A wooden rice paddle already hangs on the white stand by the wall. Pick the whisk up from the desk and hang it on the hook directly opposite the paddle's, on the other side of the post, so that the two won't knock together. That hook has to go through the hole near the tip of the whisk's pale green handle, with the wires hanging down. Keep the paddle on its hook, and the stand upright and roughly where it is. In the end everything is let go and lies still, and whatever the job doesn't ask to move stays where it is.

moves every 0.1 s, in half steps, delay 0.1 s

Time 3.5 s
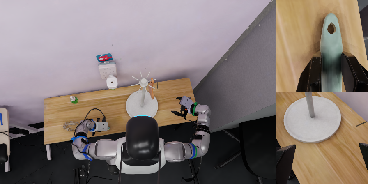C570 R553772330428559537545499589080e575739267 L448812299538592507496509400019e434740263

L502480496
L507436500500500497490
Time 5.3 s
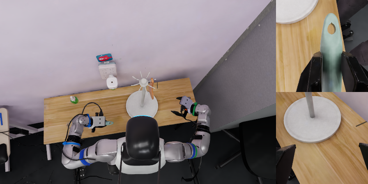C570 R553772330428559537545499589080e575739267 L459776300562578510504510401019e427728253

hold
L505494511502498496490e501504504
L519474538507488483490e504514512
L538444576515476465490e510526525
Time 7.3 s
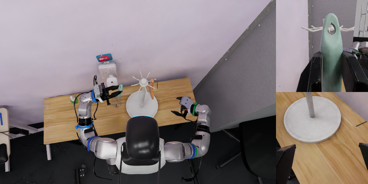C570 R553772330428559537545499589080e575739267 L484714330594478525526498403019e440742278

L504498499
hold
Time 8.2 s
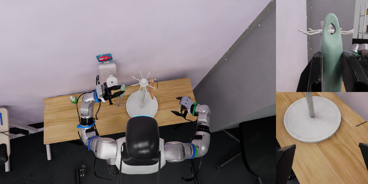C570 R553772330428559537545499589080e575739267 L489713330594476524525497403019e442743279

L535512508
L525510507
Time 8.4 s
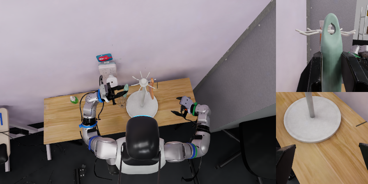C570 R553772330428559537545499589080e575739267 L492714331594476525525496403019e443744279

L517510507
L515510507
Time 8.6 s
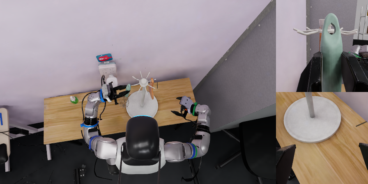C570 R553772330428559537545499589080e575739267 L494714331594476525525496403019e444744280

L515510507
L515510507
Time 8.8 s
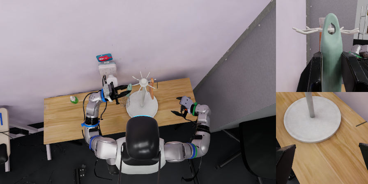C570 R553772330428559537545499589080e575739267 L494715331594476525525496403019e444744280

L515510507502498496490
L515510507503498493490
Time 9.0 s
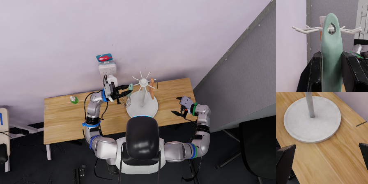C570 R553772330428559537545499589080e575739267 L496715332593475526526496403019e446745280

L516510506505498489490
L515510507505500489490
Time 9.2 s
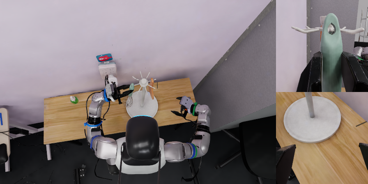C570 R553772330428559537545499589080e575739267 L497716332592472526526496403019e448746280

L511508505504500492490
L510508503503500493490
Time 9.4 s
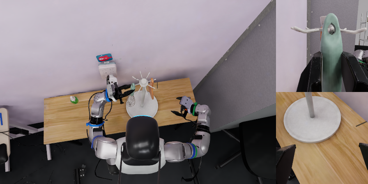C570 R553772330428559537545499589080e575739267 L498716333591467525525496403019e449747280

L512508504504500492490
L510508503503500490490
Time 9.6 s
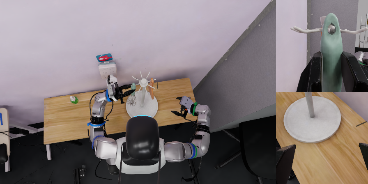C570 R553772330428559537545499589080e575739267 L499716333590464525525497403019e451748280

L508510504503498490490
L506508501
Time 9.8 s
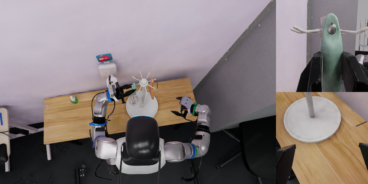C570 R553772330428559537545499589080e575739267 L499716333589461525525497403019e453749280

L504510499
L503508498
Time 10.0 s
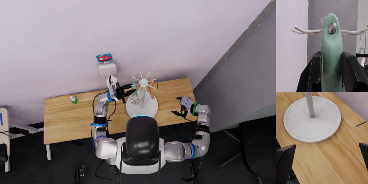C570 R553772330428559537545499589080e575739267 L500716333588459525526497403019e453749280

L504508499
L504506499
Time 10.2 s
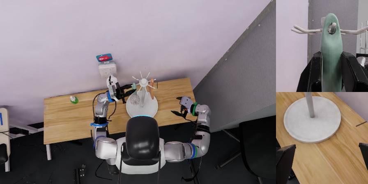C570 R553772330428559537545499589080e575739267 L500716333588459525526497403019e453749280

L504506499
L502506499
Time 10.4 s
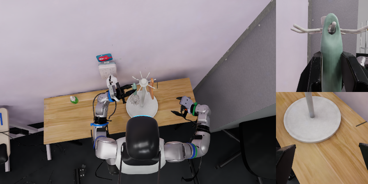C570 R553772330428559537545499589080e575739267 L500716333588460525526497403019e453749280

L502504499
hold
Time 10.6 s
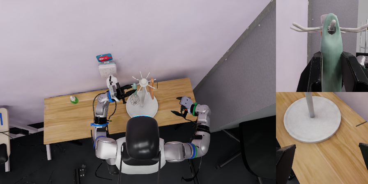C570 R553772330428559537545499589080e575739267 L500717333588460525526497403019e453749280

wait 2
L500500500500500500526
L500500500500500500526
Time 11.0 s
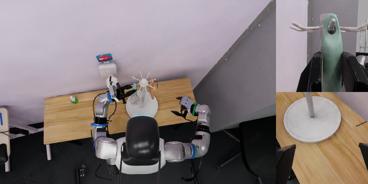C570 R553772330428559537545499589080e575739267 L500717333588460525526497403024e453749280

L500500500500500500520
hold
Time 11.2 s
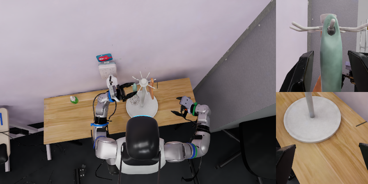C570 R553772330428559537545499589080e575739267 L500717333588460525526497403043e453749280

hold
hold
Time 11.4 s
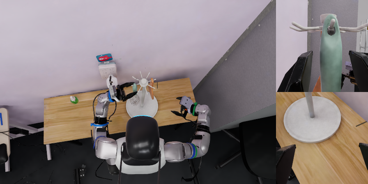C570 R553772330428559537545499589080e575739267 L500717333588460525526497403043e453749280

hold
L486496498500500500513
L473492492500500500513
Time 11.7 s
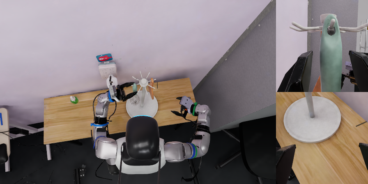C570 R553772330428559537545499589080e575739267 L500717333588460525526497403049e453749279

L451476486500500500522
L435460480502500499516
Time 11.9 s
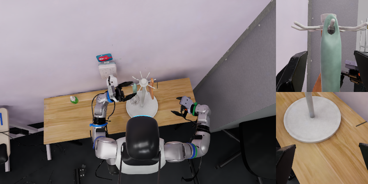C570 R553772330428559537545499589080e575739267 L498717333589461525526497404059e451749279

L432452479500502497517
L435450480500502497509
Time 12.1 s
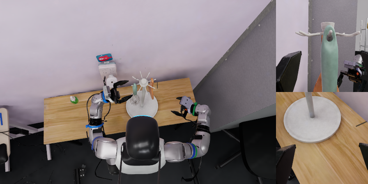C570 R553772330428559537545499589080e575739267 L492714331589462525526497404073e448747278

L456464487500500497505
L477480492
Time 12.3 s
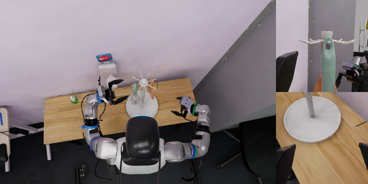C570 R553772330428559537545499589080e575739267 L486710330589462525526497403079e445746278

L490492497
L493494497
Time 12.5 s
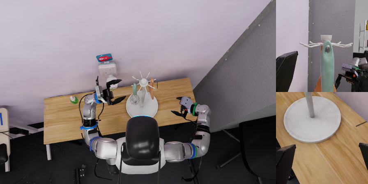C570 R553772330428559537545499589080e575739267 L486709329589461525526497403079e444745277

L494496499
L494496499
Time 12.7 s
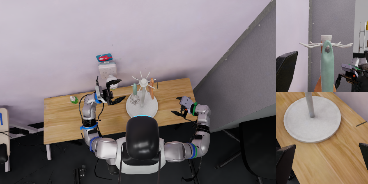C570 R553772330428559537545499589080e575739267 L486709329589461525526497403079e444745277

L496496501
hold
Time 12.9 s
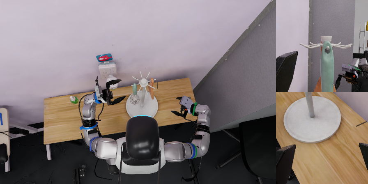C570 R553772330428559537545499589080e575739267 L485709329589461525526497403079e444745277

hold
hold
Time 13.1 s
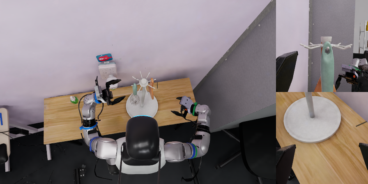C570 R553772330428559537545499589080e575739267 L485708329588461525526497403079e444745277

hold
hold
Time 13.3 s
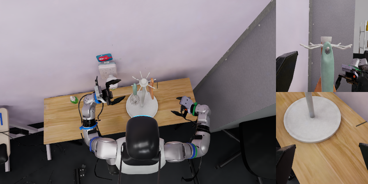C570 R553772330428559537545499589080e575739267 L485708329588461525526497403079e444745277

hold
hold
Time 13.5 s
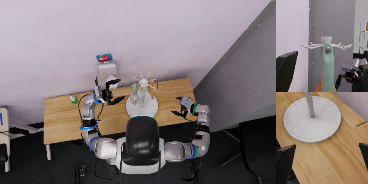C570 R553772330428559537545499589080e575739267 L485708329588461525526497404079e444745277

hold
hold
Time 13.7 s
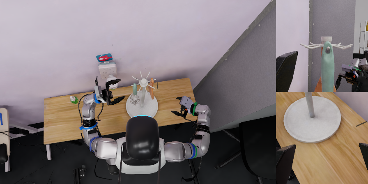C570 R553772330428559537545499589080e575739267 L485708329588461525526497404079e444745277

hold
hold
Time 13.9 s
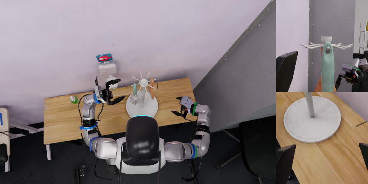C570 R553772330428559537545499589080e575739267 L485708329588461525526497404079e444745277

hold
hold
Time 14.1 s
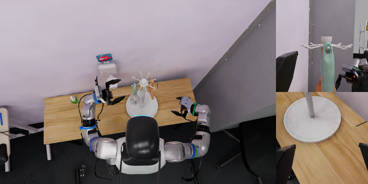C570 R553772330428559537545499589080e575739267 L485708329588461525526497403079e444745277

hold
hold
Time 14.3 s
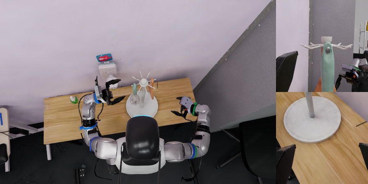C570 R553772330428559537545499589080e575739267 L485708329588461525526497403079e444745277

done
